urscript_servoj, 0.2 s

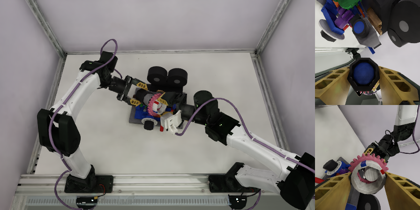R joints 43 64 45 2 -22 -76, 230 -4 271, 39 88 -27, 43 8 90, 60. L joints -16 99 89 -67 59 -68, 299 71 239, -13 -85 -51, 74 -42 52, 50. Camera -159 -4 966, 49 2 -87, 0 -100 -2
servoj([0.7524, 1.1084, 0.7895, 0.0327, -0.3787, -1.3205]) # right
rq_move(91) # right
servoj([-0.2860, 1.7291, 1.5537, -1.1621, 1.0289, -1.1793]) # left
rq_move(118) # left

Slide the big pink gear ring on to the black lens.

servoj([0.7560, 1.0801, 0.8034, -0.0167, -0.3515, -1.3210]) # right
rq_move(203) # right
servoj([-0.2836, 1.7319, 1.5533, -1.1771, 1.0397, -1.1658]) # left
rq_move(231) # left
